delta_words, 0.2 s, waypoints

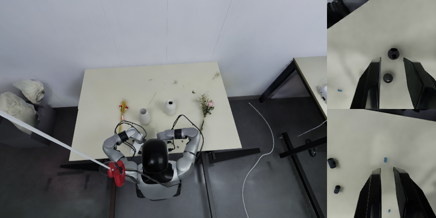R -9 1130 310, 0 100 0, -98 0 -22, 12. L -156 1130 307, 0 100 -1, -90 0 43, 25. Camera 1160, 0 89 46, 100 0 0

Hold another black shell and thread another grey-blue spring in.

R down 13 cw 1 close 1 L down 11 away 3 tipaway 1 open 1
